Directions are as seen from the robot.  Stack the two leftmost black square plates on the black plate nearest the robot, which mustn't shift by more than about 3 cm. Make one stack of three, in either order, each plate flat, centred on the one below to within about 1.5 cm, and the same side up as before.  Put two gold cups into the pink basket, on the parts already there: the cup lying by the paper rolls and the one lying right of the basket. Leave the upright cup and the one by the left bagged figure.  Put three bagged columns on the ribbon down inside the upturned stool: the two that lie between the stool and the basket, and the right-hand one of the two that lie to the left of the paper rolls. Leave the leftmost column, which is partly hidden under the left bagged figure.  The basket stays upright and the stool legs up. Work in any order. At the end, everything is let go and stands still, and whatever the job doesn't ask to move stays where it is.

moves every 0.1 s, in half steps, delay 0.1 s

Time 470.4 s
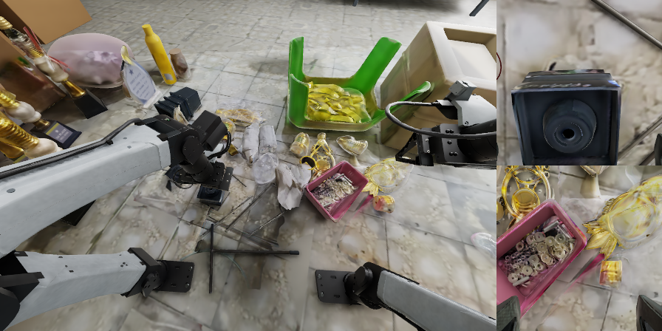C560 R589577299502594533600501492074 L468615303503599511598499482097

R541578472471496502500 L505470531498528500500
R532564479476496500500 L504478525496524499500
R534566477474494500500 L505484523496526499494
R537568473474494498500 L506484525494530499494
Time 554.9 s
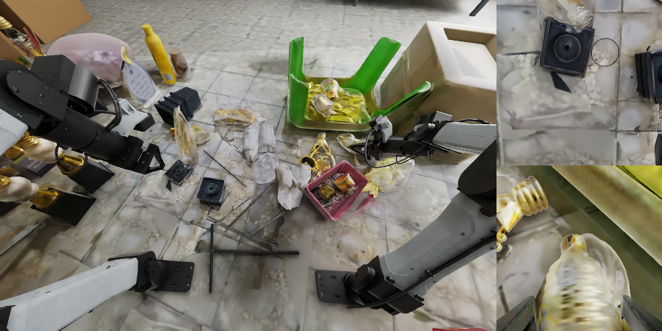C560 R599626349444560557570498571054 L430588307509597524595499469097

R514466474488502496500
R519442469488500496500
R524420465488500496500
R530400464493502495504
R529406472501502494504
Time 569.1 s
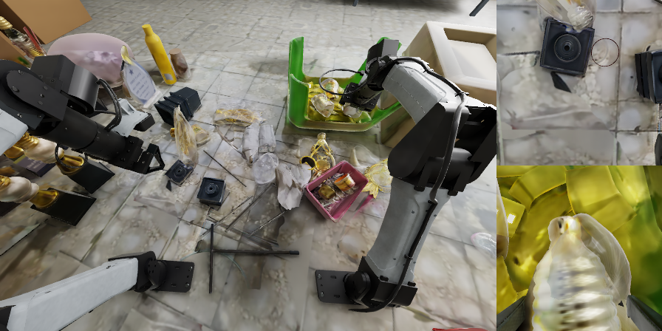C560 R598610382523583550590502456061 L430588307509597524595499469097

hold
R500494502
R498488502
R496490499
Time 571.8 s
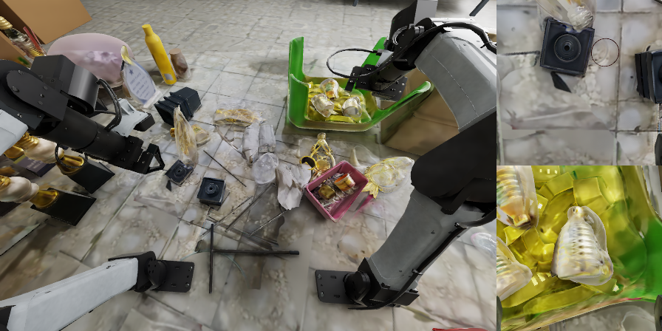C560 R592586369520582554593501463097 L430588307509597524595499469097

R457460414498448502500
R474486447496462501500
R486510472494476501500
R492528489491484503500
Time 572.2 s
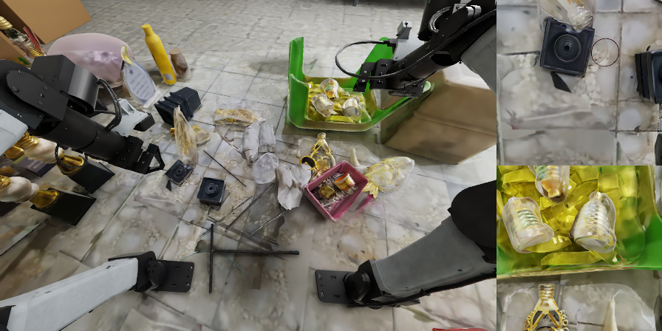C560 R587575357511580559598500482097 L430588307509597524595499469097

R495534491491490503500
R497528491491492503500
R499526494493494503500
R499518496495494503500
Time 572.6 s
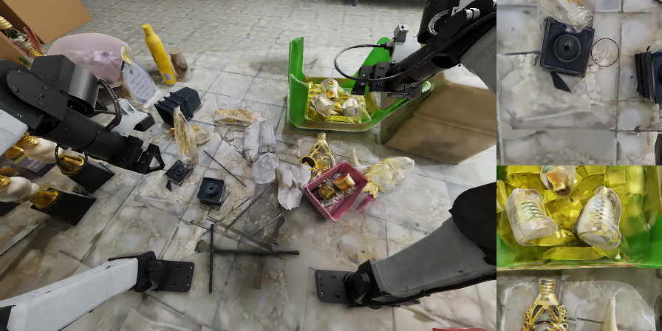C560 R586577356508581558599500486097 L430588307509597524595499469097

R500514498
R500508500
hold
hold
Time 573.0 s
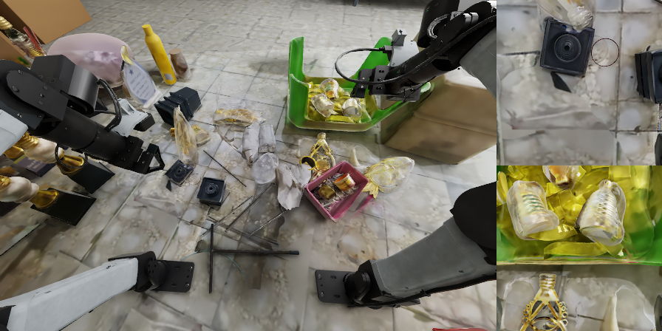C560 R586579355506582557599501488097 L430588307509597524595499469097

hold
hold
hold
hold
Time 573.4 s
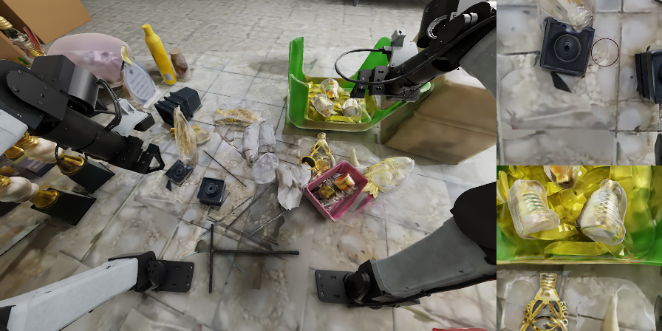C560 R586579355506582556599501488097 L430588307509597524595499469097

hold
hold
hold
hold
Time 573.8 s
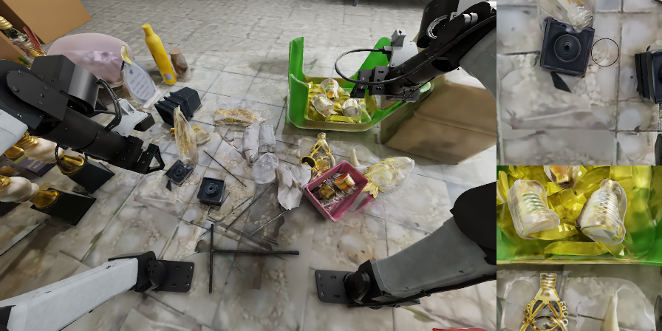C560 R586579355506582556599501488097 L430588307509597524595499469097

hold
hold
hold
hold
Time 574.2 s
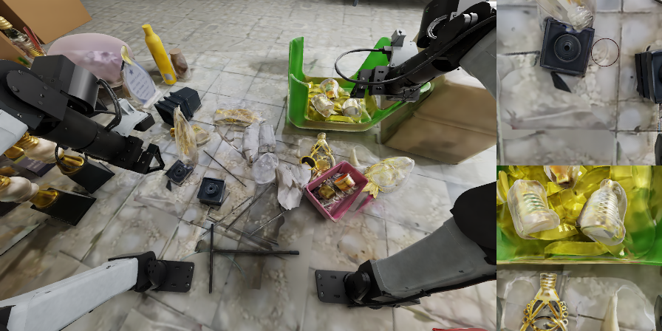C560 R586579355506582556599501488097 L430588307509597524595499469097

done
